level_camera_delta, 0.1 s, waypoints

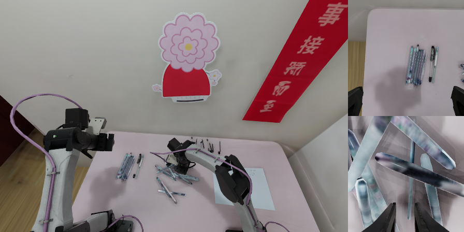R 71 874 339, 0 100 -1, 37 1 93, 18. L -295 585 343, 1 88 48, 100 1 -4, 90. Camera 896, 2 76 65, 100 -3 0

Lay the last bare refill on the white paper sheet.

R502501505500502500501 L500500500
